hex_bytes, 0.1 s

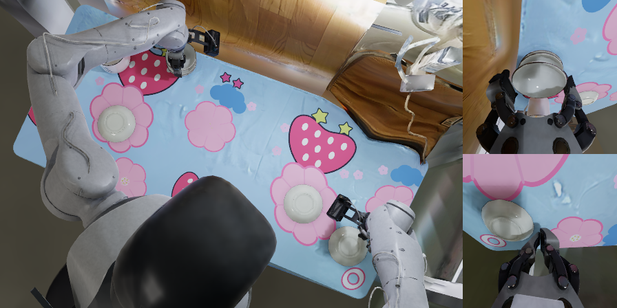R 379 1432 18, -1 100 1, 56 0 83, 0. L -152 1411 507, 1 100 0, -4 0 -100, 99. Camera 1470, 0 99 15, 100 0 0

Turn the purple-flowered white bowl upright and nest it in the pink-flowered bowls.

800800800800800800FFF8037FC81E800800800569
